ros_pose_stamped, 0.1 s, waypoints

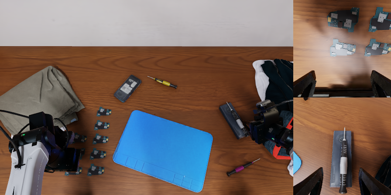R 326 -336 107, 65 28 -70, 37 -93 -3, 49. L 172 306 90, -1 0 -100, -1 -100 0, 74. Camera 23 35 837, 48 1 -88, 1 -100 0
right_pose: {position: {x: 0.3264, y: -0.3362, z: 0.1068}, orientation: {x: -0.908, y: -0.169, z: -0.375, w: 0.085}}
right_gripper: {position: 0.0490}
left_pose: {position: {x: 0.1723, y: 0.3064, z: 0.0903}, orientation: {x: 1.000, y: -0.005, z: -0.005, w: 0.002}}
left_gripper: {position: 0.0736}

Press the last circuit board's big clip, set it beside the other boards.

right_pose: {position: {x: 0.3275, y: -0.3371, z: 0.1124}, orientation: {x: -0.905, y: -0.172, z: -0.381, w: 0.081}}
right_gripper: {position: 0.0502}
left_pose: {position: {x: 0.1719, y: 0.3063, z: 0.0898}, orientation: {x: 1.000, y: -0.002, z: -0.008, w: 0.002}}
left_gripper: {position: 0.0741}
